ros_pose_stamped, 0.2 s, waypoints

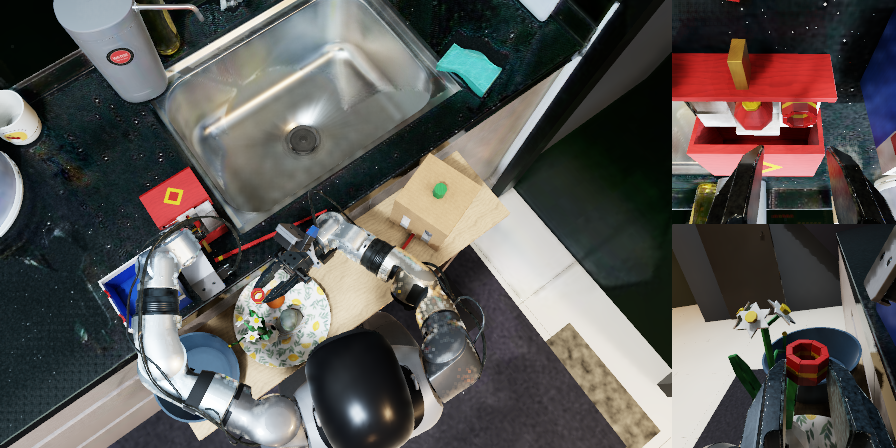R 226 107 69, -43 90 9, 88 44 -19, 23. L 383 222 65, 47 13 -87, -27 96 0, 38. Camera 4 45 1070, 29 -10 -95, -33 -95 0
right_pose: {position: {x: 0.2259, y: 0.1073, z: 0.0687}, orientation: {x: -0.411, y: -0.535, z: -0.332, w: 0.659}}
right_gripper: {position: 0.0231}
left_pose: {position: {x: 0.3826, y: 0.2220, z: 0.0654}, orientation: {x: -0.134, y: 0.959, z: 0.035, w: 0.248}}
left_gripper: {position: 0.0379}

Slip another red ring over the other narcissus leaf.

right_pose: {position: {x: 0.2231, y: 0.1077, z: 0.0678}, orientation: {x: -0.412, y: -0.533, z: -0.332, w: 0.660}}
right_gripper: {position: 0.0000}
left_pose: {position: {x: 0.3809, y: 0.2236, z: 0.0630}, orientation: {x: -0.135, y: 0.959, z: 0.039, w: 0.246}}
left_gripper: {position: 0.0383}
